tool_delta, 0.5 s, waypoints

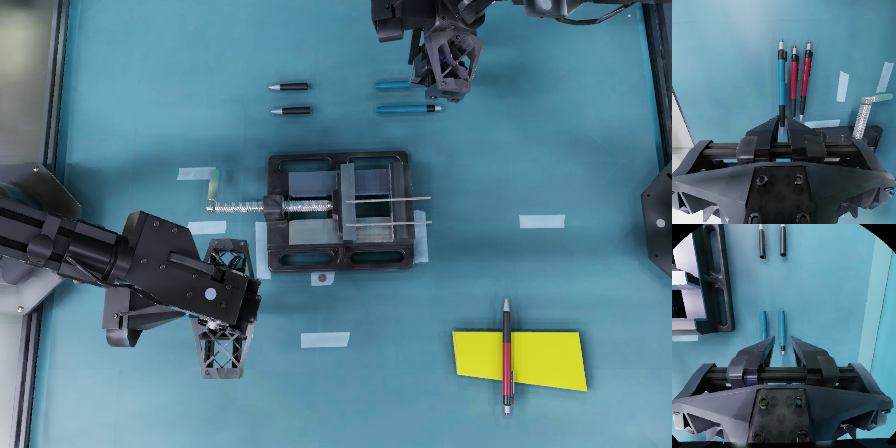R 81 732 375, -34 94 -2, -1 1 100, 26. L -162 734 51, -19 98 0, 2 0 100, 8. Camera 782, -4 98 22, 100 4 0

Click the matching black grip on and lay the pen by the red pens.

R500500500500500500501 L505495506500500502492
